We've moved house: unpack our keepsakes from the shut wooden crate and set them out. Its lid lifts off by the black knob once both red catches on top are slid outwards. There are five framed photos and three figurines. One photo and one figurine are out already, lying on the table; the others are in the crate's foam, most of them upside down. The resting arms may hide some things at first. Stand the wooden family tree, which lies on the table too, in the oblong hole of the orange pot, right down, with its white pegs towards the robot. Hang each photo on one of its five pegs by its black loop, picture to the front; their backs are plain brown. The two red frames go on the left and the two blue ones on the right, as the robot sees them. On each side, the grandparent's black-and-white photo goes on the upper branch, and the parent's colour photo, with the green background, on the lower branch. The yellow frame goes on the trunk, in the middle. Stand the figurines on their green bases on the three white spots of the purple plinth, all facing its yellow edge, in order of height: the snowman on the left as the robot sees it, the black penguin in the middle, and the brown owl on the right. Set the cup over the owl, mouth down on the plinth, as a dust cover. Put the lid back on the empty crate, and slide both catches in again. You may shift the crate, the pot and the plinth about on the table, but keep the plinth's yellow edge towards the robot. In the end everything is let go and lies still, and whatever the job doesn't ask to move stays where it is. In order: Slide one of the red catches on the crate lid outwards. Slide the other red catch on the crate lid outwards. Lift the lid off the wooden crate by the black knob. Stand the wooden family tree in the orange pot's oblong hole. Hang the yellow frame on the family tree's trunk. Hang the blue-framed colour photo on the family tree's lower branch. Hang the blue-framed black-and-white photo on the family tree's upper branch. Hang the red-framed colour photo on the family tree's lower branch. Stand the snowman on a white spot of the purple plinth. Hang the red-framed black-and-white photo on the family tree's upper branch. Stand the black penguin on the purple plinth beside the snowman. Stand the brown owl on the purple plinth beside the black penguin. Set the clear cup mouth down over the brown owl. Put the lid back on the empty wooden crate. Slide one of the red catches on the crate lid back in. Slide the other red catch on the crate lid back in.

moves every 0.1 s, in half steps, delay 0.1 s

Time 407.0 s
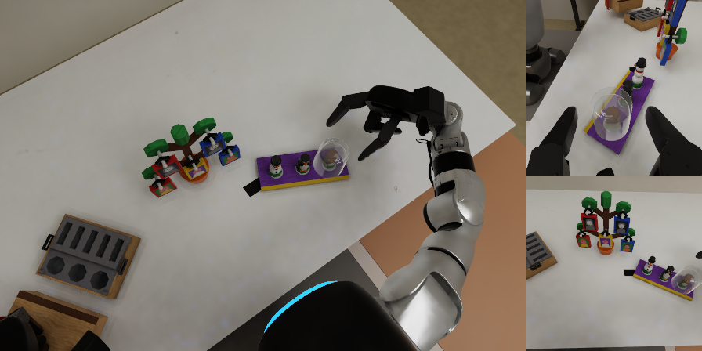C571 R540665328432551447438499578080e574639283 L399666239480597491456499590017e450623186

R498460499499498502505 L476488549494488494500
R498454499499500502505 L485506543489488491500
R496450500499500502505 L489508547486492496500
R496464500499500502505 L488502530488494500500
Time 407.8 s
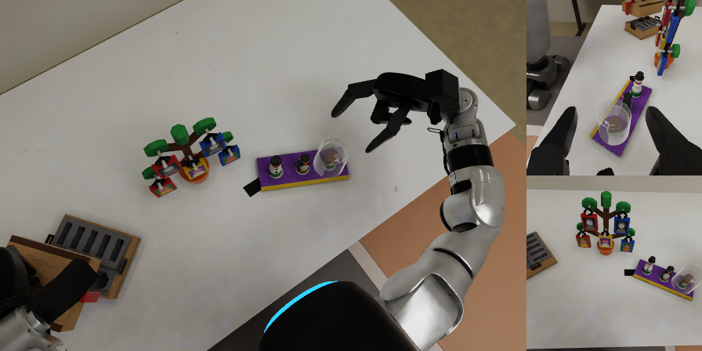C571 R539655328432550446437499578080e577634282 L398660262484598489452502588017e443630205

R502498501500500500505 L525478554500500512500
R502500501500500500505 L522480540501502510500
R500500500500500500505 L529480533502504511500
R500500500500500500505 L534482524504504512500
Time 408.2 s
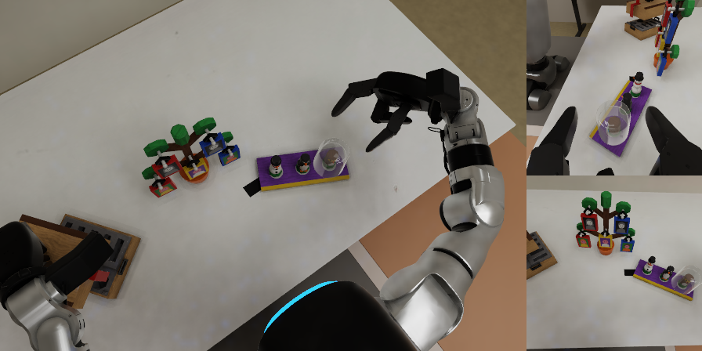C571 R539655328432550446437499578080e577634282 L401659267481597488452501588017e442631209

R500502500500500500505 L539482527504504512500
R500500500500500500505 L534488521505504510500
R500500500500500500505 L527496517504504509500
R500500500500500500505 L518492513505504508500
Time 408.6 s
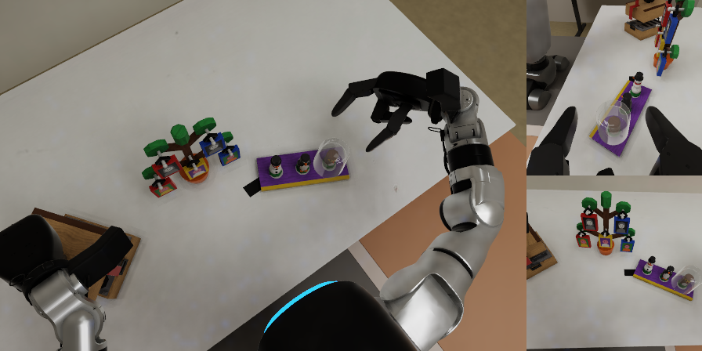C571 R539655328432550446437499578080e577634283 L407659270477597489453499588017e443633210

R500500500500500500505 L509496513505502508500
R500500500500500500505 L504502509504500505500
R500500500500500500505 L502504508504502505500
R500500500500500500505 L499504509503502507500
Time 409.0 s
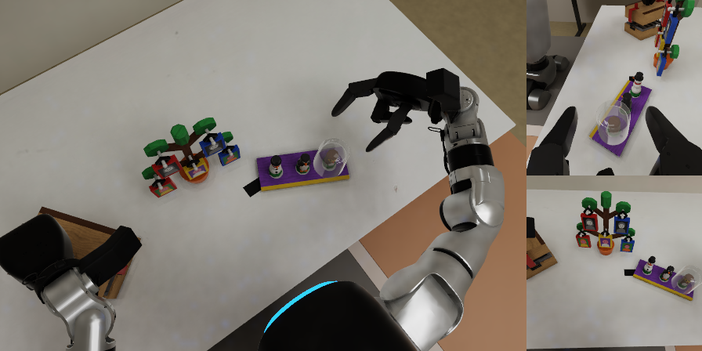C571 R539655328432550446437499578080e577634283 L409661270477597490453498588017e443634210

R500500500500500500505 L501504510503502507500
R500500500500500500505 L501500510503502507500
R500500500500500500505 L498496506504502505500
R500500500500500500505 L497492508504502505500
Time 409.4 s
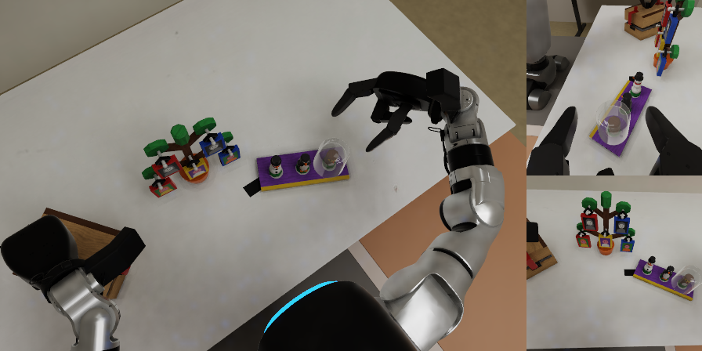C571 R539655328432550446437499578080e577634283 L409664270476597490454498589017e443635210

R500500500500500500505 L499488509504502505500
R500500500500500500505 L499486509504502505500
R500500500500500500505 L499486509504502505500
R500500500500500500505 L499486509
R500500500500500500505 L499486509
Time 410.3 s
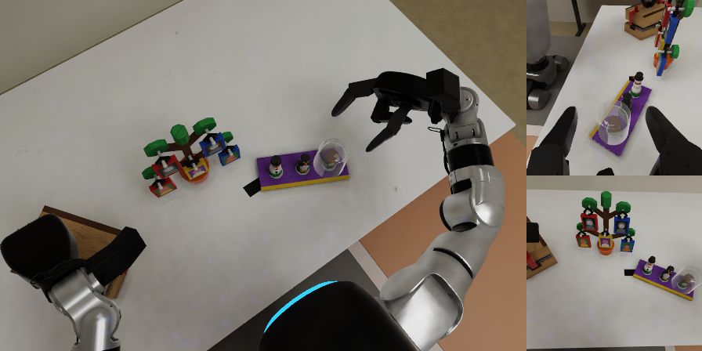C571 R539655328432550446437499578080e577634283 L409663271474596491455496589017e443636210

R500500500500500500505
R500500500500500500505
R500500500500500500505
R500500500500500500505 L500506500
R500500500500500500505 L500514500498498499500
R500500500500500500505 L501516498
R500500500500500500505 L500518496
R500500500500500500505 L502514494
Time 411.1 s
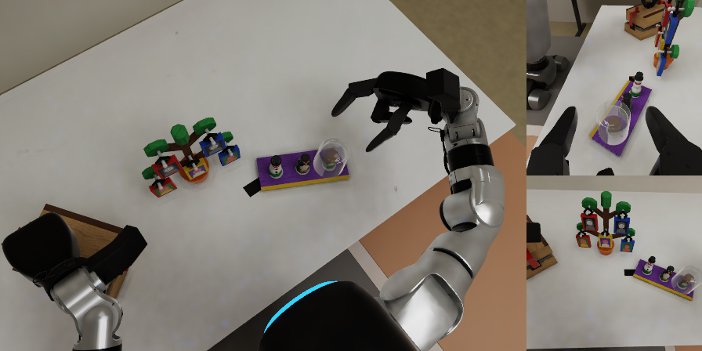C571 R539655328432550446437499578080e577634283 L409663272474596492454495589017e443636210

R500500500500500500505 L506514494497500498500
R500500500500500500505 L503516495495500492500
R500500500500500500505 L499518497493502489500
R500500500500500500505 L498524496492500486500
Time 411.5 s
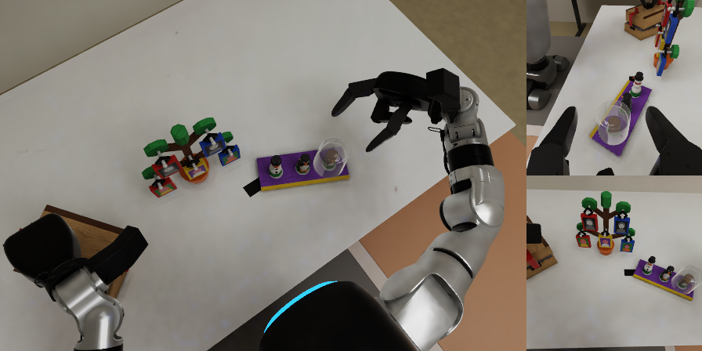C571 R539655328432550446437499578080e577634283 L409665272476597491454497589017e443636210

R500500500500500500505 L497522498494500487500
R500500500500500500505 L498522499495500492500
R500500500500500500505 L498522499
R500500500500500500505 L500518500
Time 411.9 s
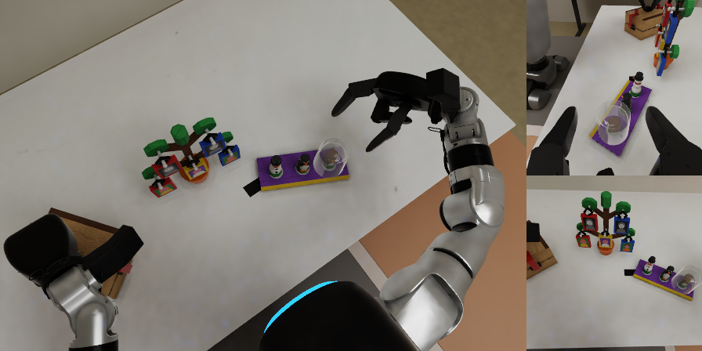C571 R539655328432550446437499578080e577634283 L408667272480597489454501589017e444637211

R500500500500500500505 L499514497
R500500500500500500505 L500514496
R500500500500500500505 L502512497
R500500500500500500505 L500512496
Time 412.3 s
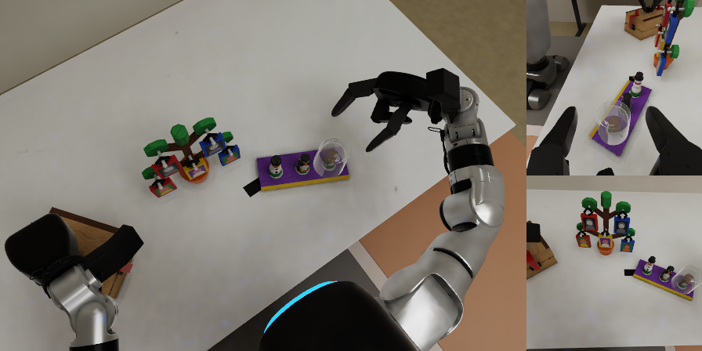C571 R539655328432550446437499578080e577634283 L408668272480597489454501589017e444637212

R500500500500500500505 L500512496
R500500500500500500505 L502512497
R500500500500500500505 L502508497
R500500500500500500505 L502506497
R500500500500500500505 L502506497
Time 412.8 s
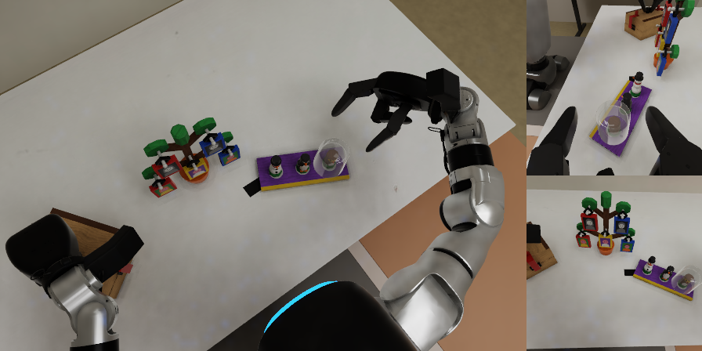C571 R539655328432550446437499578080e577634283 L408668272480597489454501589017e444637211

R500500500500500500505 L501506498
R500500500500500500505 L501506498
R500500500500500500505 L501504498
R500500500500500500505 L503504499499500497523
R500500500500500500505 L501504498499500497523
R500500500500500500505 L501504498499500497515
R500500500500500500505 L500498500500500500511
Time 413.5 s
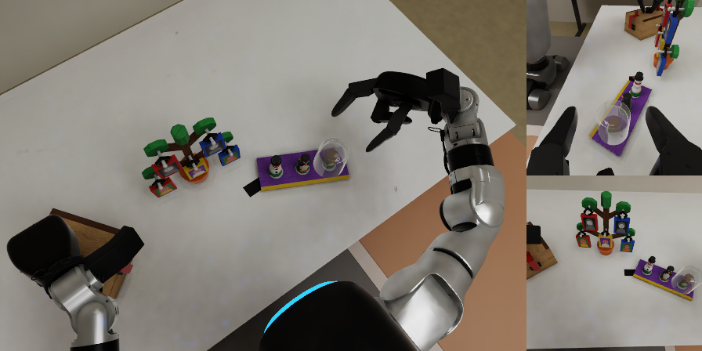C571 R539655328432550446437499578080e577634283 L408669272481598488454502589024e444637211

R500500500500500500505 L500498500500500500509
R500500500500500500505 L501498498500500500508
R500500500500500500505 L501498498500500500508
R500500500500500500505 L500500500500500500508
R500500500500500500505 L500466500500500500507
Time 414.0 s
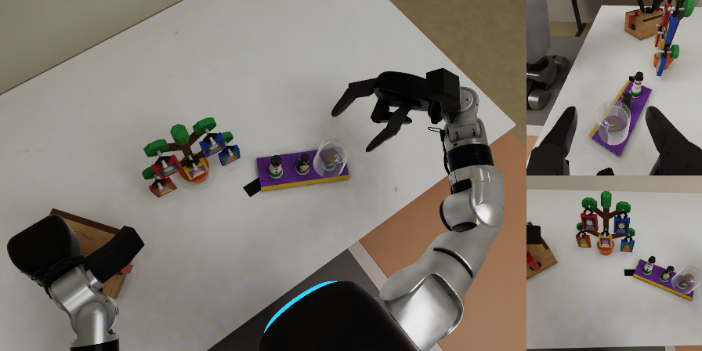C571 R539655328432550446437499578080e577634283 L408669272481598488454502589026e443636211

R500500500500500500505 L500434500500500500507
R500500500500500500505 L498432503504498500507
R500500500500500500505 L494448506506496502506
R500500500500500500505 L476470508514484500506
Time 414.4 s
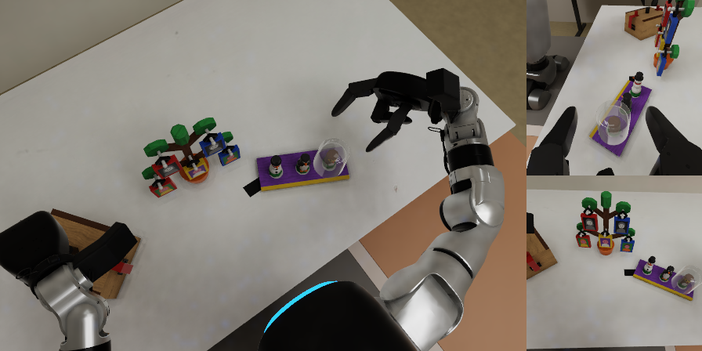C571 R539655328432550446437499578081e577634283 L408661272482598488453503588027e443634213

R500500500500500500505 L455478512523472498506
R500500500500500500505 L425486517534456495506
R500500500500500500505 L410486519541446495506
R500500500500500500505 L423492513533454497506
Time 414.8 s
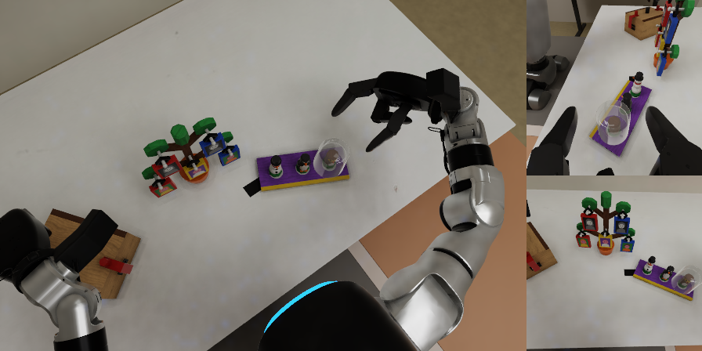C571 R539655328432550446437499578081e577634283 L399658276488599502435491576027e443635218

R500500500500500500505 L442498501522466500506
R500500500500500500505 L467514500510482504506
R500500500500500500505 L482526503505492503506
R500500500500500500505 L492516505502498504506
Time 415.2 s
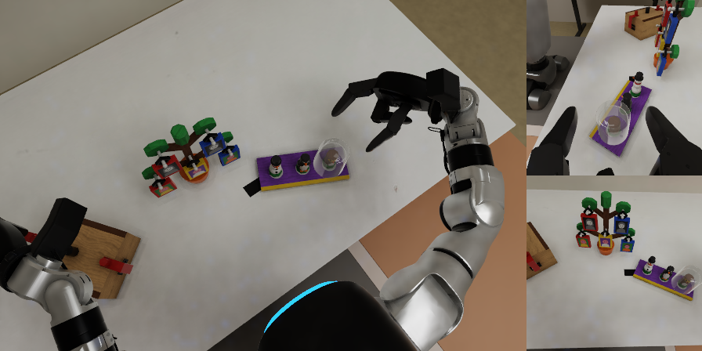C571 R539655328432550446437499578081e577634283 L392662276488599509424485563027e444636223

R500500500500500500505 L497506505502500504506
R500500500500500500505 L500498504502502504506
R500500500500500500505 L501498506501502503506
R500500500500500500505 L501496506500502504506
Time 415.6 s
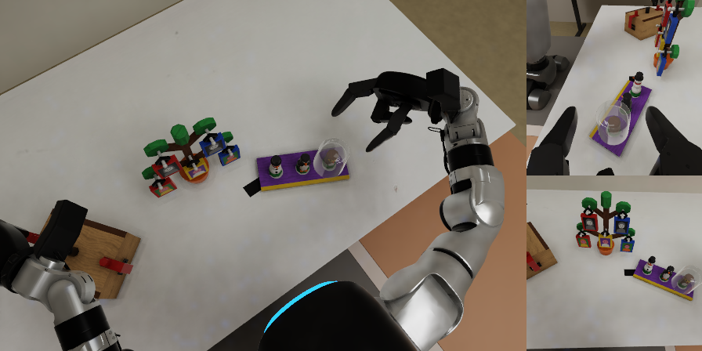C571 R539655328432550446437499578081e577634283 L392663275489599509423485562027e445637224

R500500500500500500505 L500492507500502504506
R500500500500500500505 L500494507500502504506
R500500500500500500505 L500496504501502503506
R500500500500500500505 L501498503499502502505
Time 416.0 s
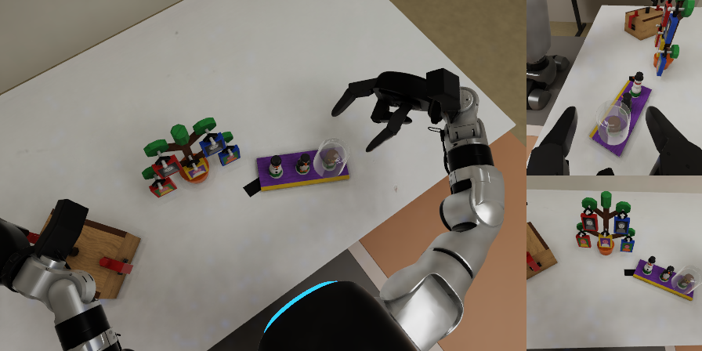C571 R539655328432550446437499578081e577634283 L391663276487599510424484563027e445637224

R500500500500500500505 L502498501499502502505
R500500500500500500505 L500498500500500500506
R500500500500500500505 L500498500500500500506
R500500500500500500505 L499500497500498500505
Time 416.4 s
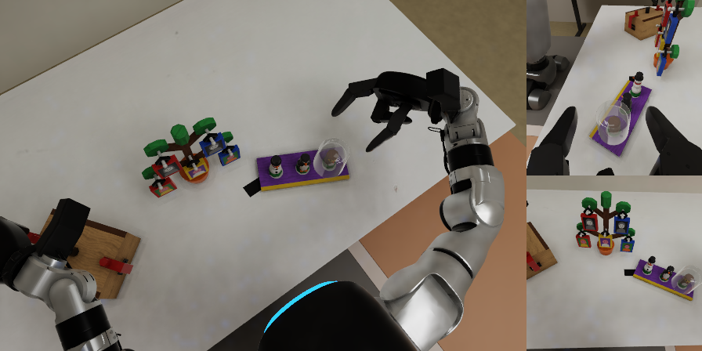C571 R539655328432550446437499578081e577634283 L392662276487599510424483563027e445637224

R500500500500500500505 L499500497500498500505
R500500500500500500505 L498510499500500500506
R500500500500500500505 L497522501500502500506
R500500500500500500505 L497526501500500500505
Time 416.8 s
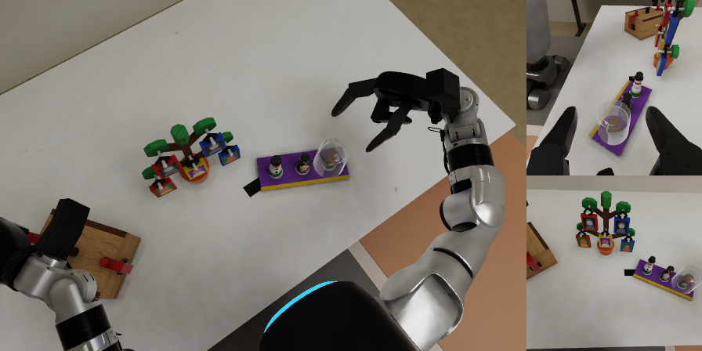C571 R539655328432550446437499578081e577634283 L391663276486599509425483563027e445638224

R500500500500500500505 L500526500501500498505
R500500500500500500505 L500524500501500498506
R500500500500500500505 L501524498501500498506
R500500500500500500505 L503516499501500498505
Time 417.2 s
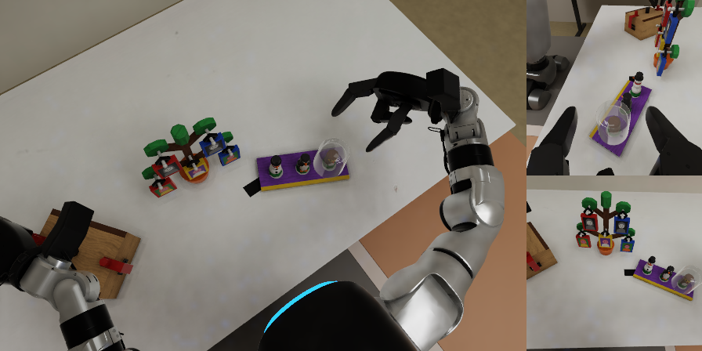C571 R539655328432550446437499578081e577634283 L391667276486599509425483564027e446639224

R500500500500500500505 L502510501501500498505
R500500500500500500505 L510506499501500498506
R500500500500500500505 L517506496501500498506
R500500500500500500505 L522502495501500498505
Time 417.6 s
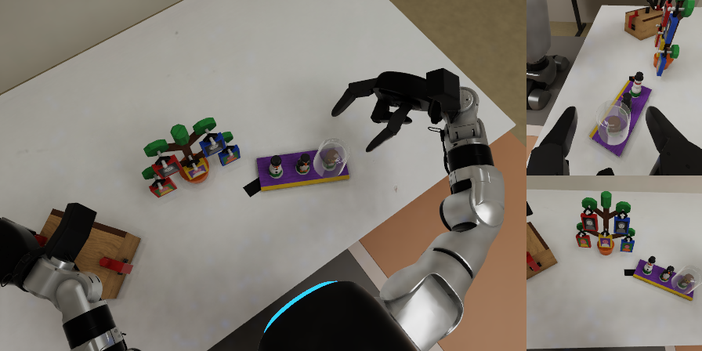C571 R539655328432550446437499578081e577634283 L392668276486599509425483564028e446640223

R500500500500500500505 L520498494501500498505
R500500500500500500505 L518500495501500498506
R500500500500500500505 L512500496503500499506
R500500500500500500505 L509500496503498499505
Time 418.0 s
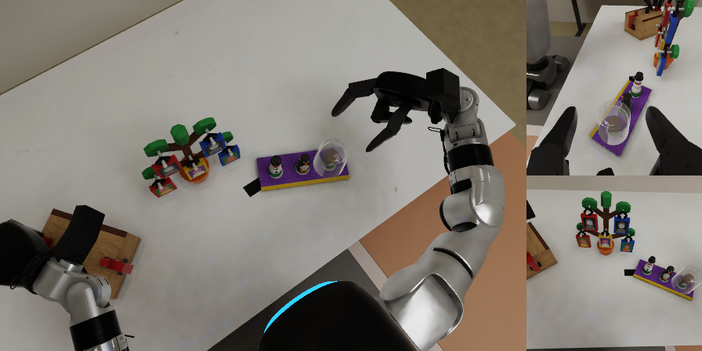C571 R539655328432550446437499578081e577634283 L395668275486599509425484564028e446641221

R500500500500500500505 L508500495500498500505
R500500500500500500505 L508500495500498500505
R500500500500500500505 L510502495498500499505
R500500500500500500505 L508502495498500499505
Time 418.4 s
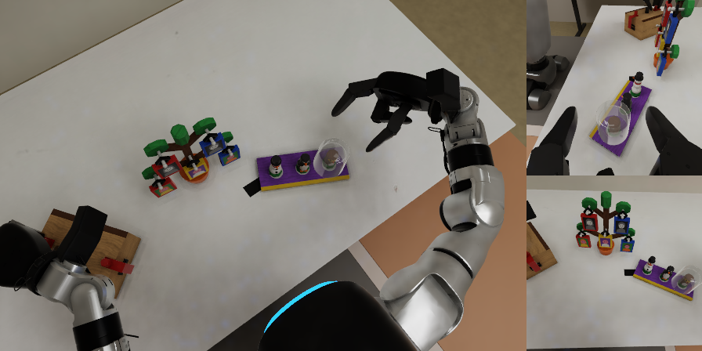C571 R539655328432550446437499578081e577634283 L397668275486599510424483563029e446642220

R500500500500500500505 L505504496499500497505
R500500500500500500505 L498498499500500500505
R500500500500500500505 L494492501500500500505
R500500500500500500505 L496480500
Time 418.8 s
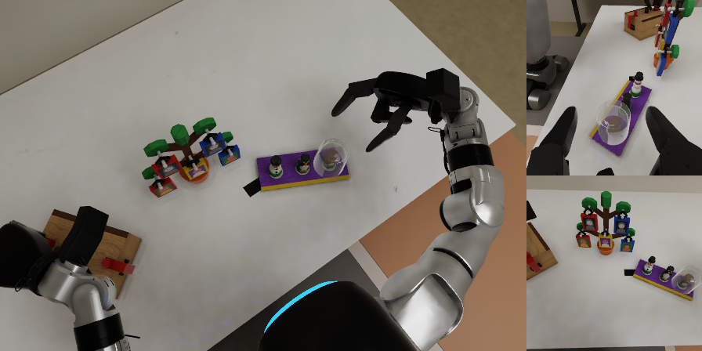C571 R539655328432550446437499578081e577634283 L397667275486599510424483563029e446641220

R500500500500500500505 L496468500
R500500500500500500505 L500470496499500497500
R500500500500500500505 L506474499
R500500500500500500505 L533486493504500483500
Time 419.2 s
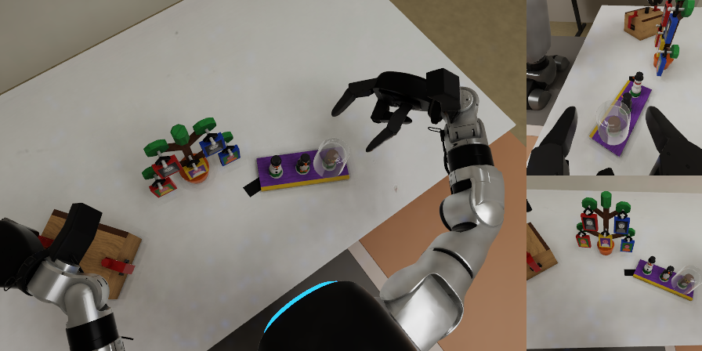C571 R539655328432550446437499578081e577634283 L397662274487599509424484563029e445639220

R500500500500500500505 L558494487506500468500
R500500500500500500505 L576498484510500459500
R500500500500500500505 L582500483512500455500
R500500500500500500505 L555498488509498470500
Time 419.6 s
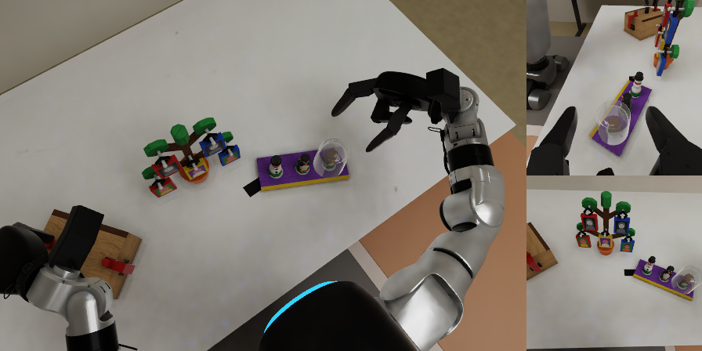C571 R539655328432550446437499578081e577634283 L408662272508599513423498563029e444638217

R500500500500500500505 L555498488509498470500
R500500500500500500505 L565500484509498463500
R500500500500500500505 L551500487507498471500
R500500500500500500505 L547498490507498474500
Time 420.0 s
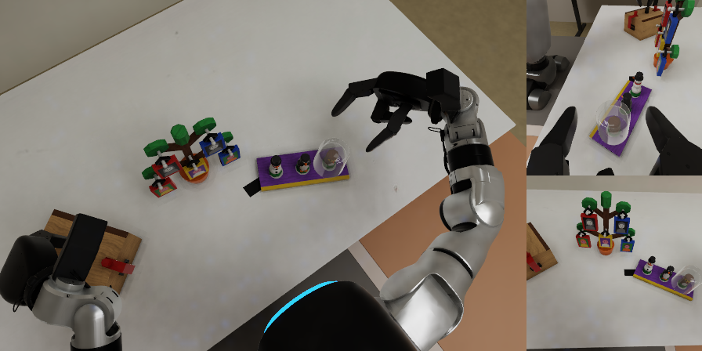C571 R539655328432550446437499578081e577634283 L418661270526595517423509563029e444639214

R500500500500500500505 L549502486507498471500
R500500500500500500505 L538512489505498477500
R500500500500500500505 L521524492504498486500
R500500500500500500505 L507526497502498494500
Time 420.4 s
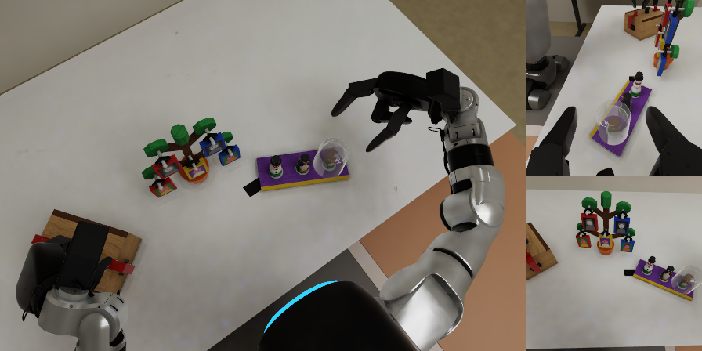C571 R539655328432550446437499578081e577634283 L425664268538591519425518563029e445640212

R500500500500500500505 L501522498
R500500500500500500505 L498518499
R500500500500500500505 L498522496
R500500500500500500505 L497514498
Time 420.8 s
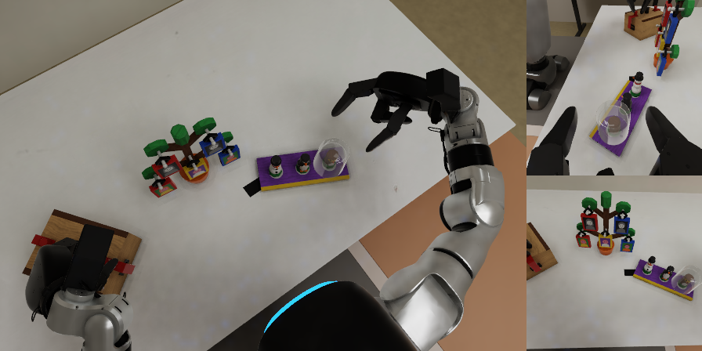C571 R539655328432550446437499578081e577634283 L425667268538591519425518563029e445642212

R500500500500500500505 L497506498
R500500500500500500505 L490504501
R500500500500500500505 L482504503
R500500500500500500505 L475502506
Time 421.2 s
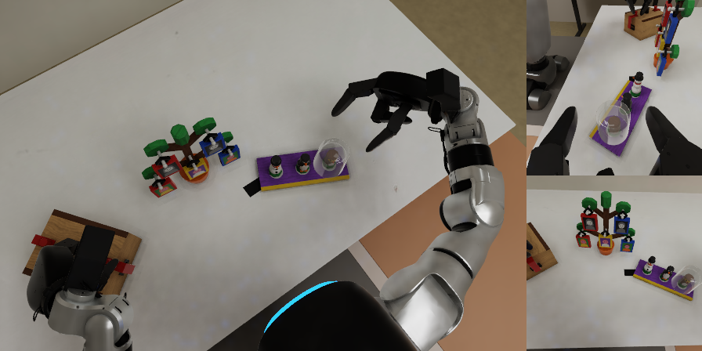C571 R539655328432550446437499578081e577634283 L424668269538591519425518563029e446643212

R500500500500500500505 L474500507
R500500500500500500505 L474500507
R500500500500500500505 L474502507
R500500500500500500505 L482502505
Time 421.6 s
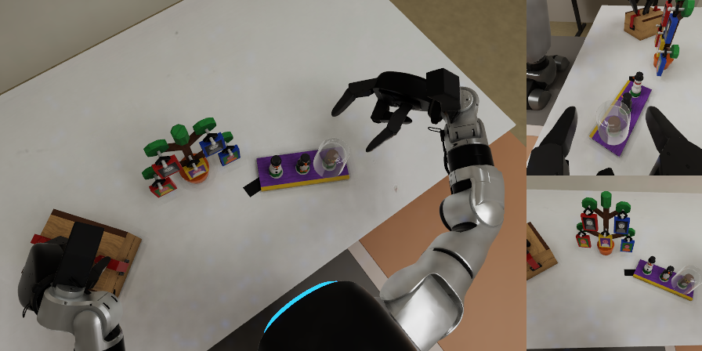C571 R539655328432550446437499578081e577634283 L420668270539590519425519563030e445642213

R500500500500500500505 L489500502
R500500500500500500505 L497494498
R500500500500500500505 L502488497
R500500500500500500505 L502476497
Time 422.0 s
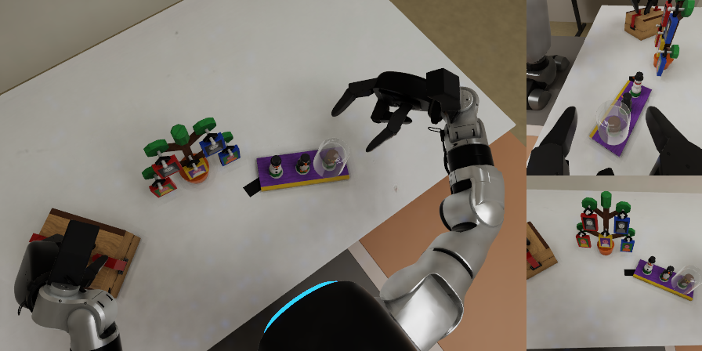C571 R539655328432550446437499578081e577634283 L420667270539590519425519563031e445641214

R500500500500500500505 L501468498
R500500500500500500505 L499478497
R500500500500500500505 L501494498
R500500500500500500505 L501500498
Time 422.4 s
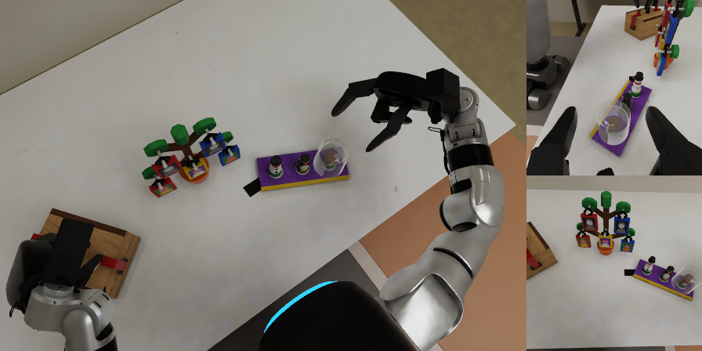C571 R539655328432550446437499578081e577634283 L420663270538590520425518563031e444639214

R500500500500500500505
R500500500500500500505
R500500500500500500505
R500500500500500500505
R500500500500500500505 L499500497502500501495
R500500500500500500505 L499500497502500501495
R500500500500500500505
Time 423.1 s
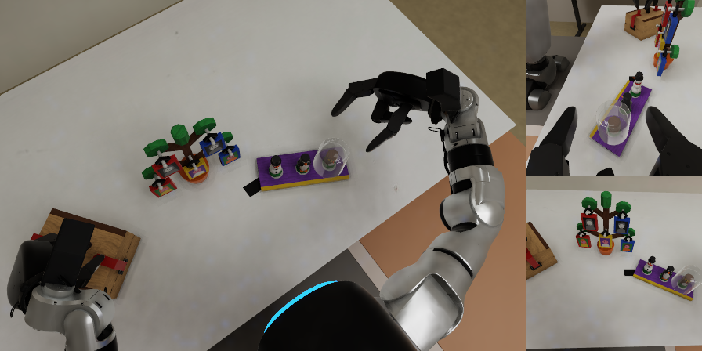C571 R539655328432550446437499578081e577634283 L420663270538590520425518563030e444639214

R500500500500500500505
R500500500500500500505
R500500500500500500505
R500500500500500500505 L498484499
R500500500500500500505 L499464497499502502500
R500500500500500500505 L498460492499506509500
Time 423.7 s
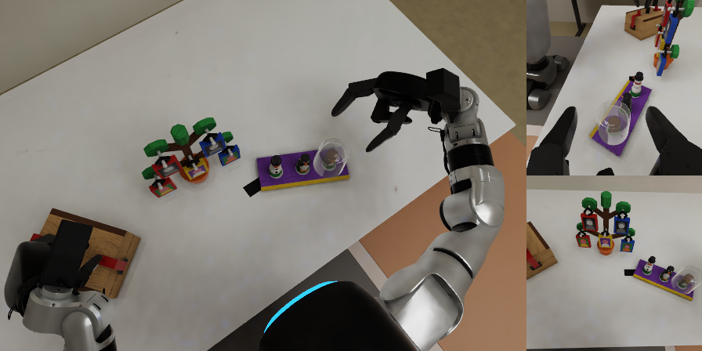C571 R539655328432550446437499578081e577634283 L419659270537591521424516563029e444638213

R500500500500500500505 L498472485500510514500
R500500500500500500505 L494478472502518530500
R500500500500500500505 L487474461506524542500
R500500500500500500505 L481480455510532556500
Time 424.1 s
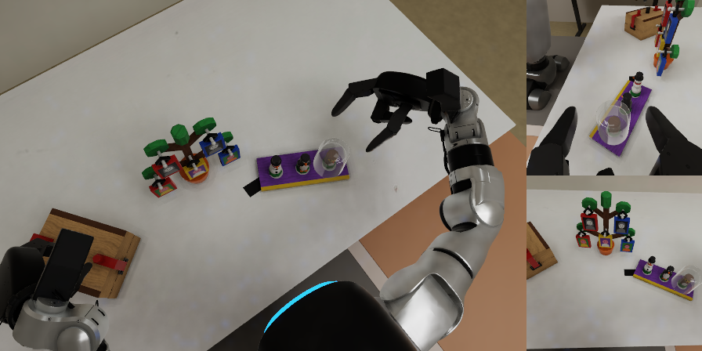C571 R539655328432550446437499578081e577634283 L417657262521597516429503571029e446638203

R500500500500500500505 L478484456514538561500
R500500500500500500505 L476496456518540566500
R500500500500500500505 L475502458518540568500
R500500500500500500505 L476512463516534560500
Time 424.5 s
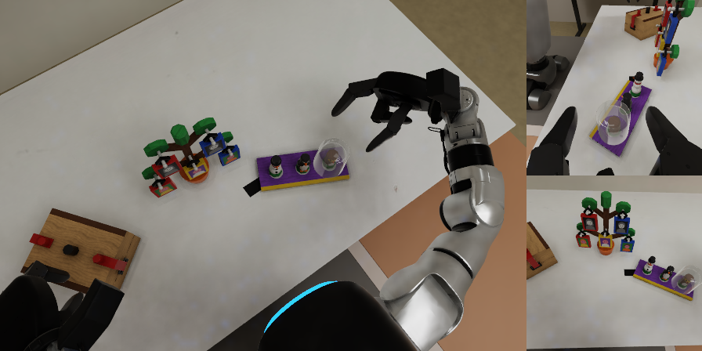C571 R539655328432550446437499578081e577634283 L413662253493598519447480582029e452642189

R500500500500500500505 L479516470512528552500
R500500500500500500505 L486512484510516530500
R500500500500500500505 L495506492504508512500
R500500500500500500505
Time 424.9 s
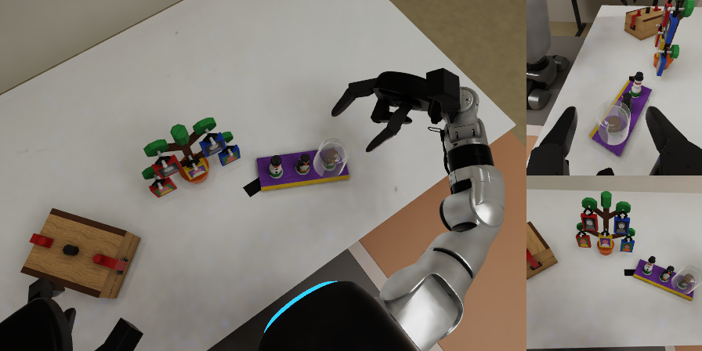C571 R539655328432550446437499578081e577634283 L410663249474593527464465587029e459645182

R500500500500500500505 L499502494
R500500500500500500505 L499504494
R500500500500500500505 L499504494
R500500500500500500505 L499504494
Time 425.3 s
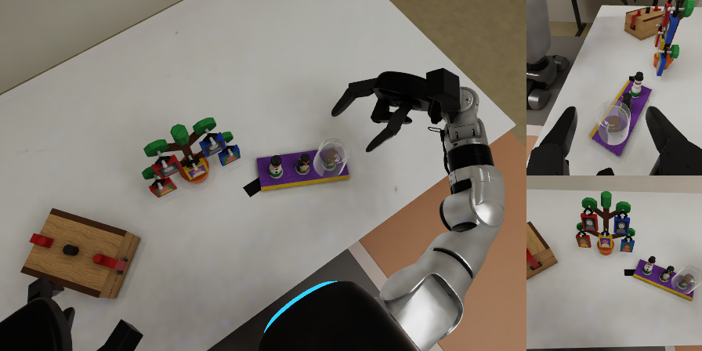C571 R539655328432550446437499578081e577634283 L410663249473593527465465587029e459645182

R500500500500500500505 L499502497
R500500500500500500505
R500500500500500500505
R500500500500500500505
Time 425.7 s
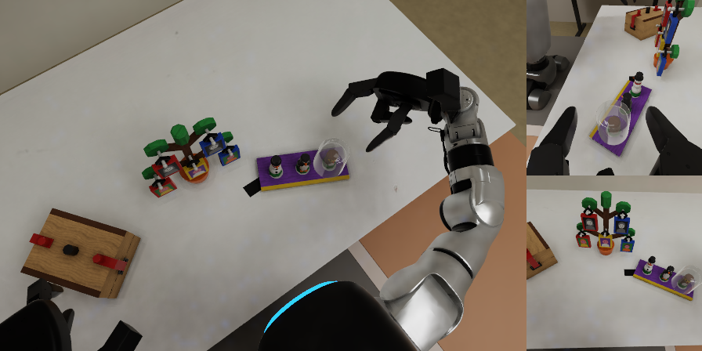C571 R539655328432550446437499578081e577634283 L410664249474593527464465587029e459645182

R500500500500500500505
R500500500500500500505
R500500500500500500505
R500500500500500500505
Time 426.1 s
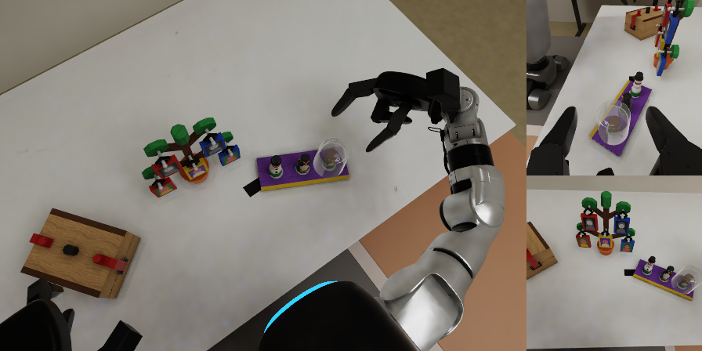C571 R539655328432550446437499578081e577634283 L410664249474593527464465587029e459645182

R500500500500500500505
R500500500500500500505
R500500500500500500505
R500500500500500500505
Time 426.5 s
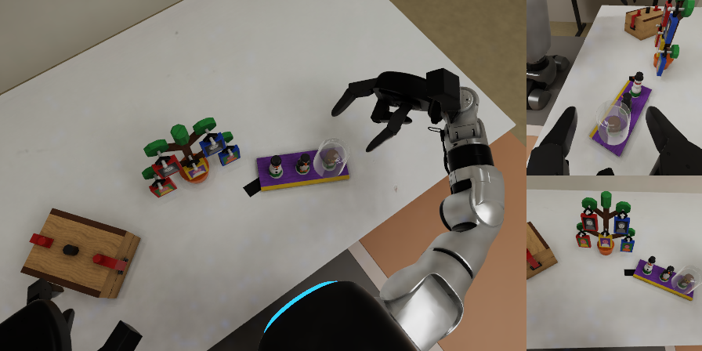C571 R539655328432550446437499578081e577634283 L410664249474593527464465587029e459645182

R500500500500500500505
R500500500500500500505
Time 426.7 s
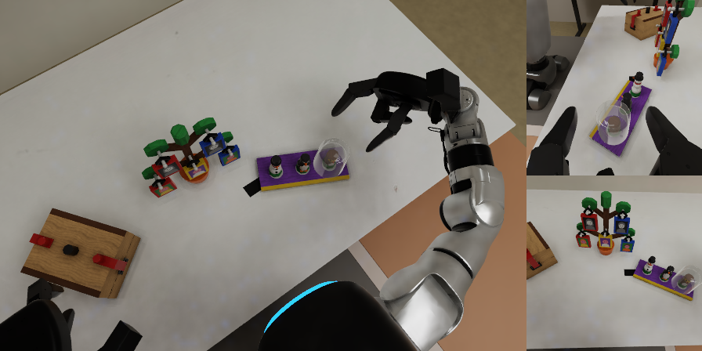C571 R539655328432550446437499578081e577634283 L410664249474593527464465587029e459645182

done
